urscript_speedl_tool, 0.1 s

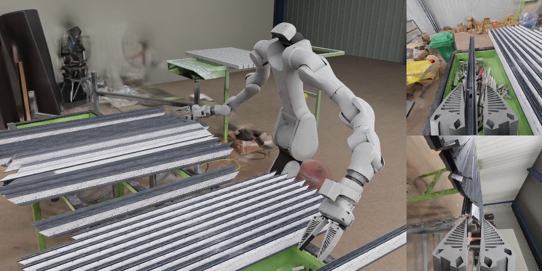R -178 808 2614, -97 16 20, -13 -98 18, 38. L 314 729 1013, -56 70 -44, -54 9 84, 63. Camera 955, 0 34 94, 100 0 0

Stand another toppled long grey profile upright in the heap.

speedl(in_tool([0.085, -0.005, 0.078, 0.00, 0.00, 0.00]), a=5) # right
rq_move(171) # right
speedl(in_tool([0.000, 0.000, 0.000, 0.00, 0.00, 0.00]), a=5) # left
rq_move(119) # left
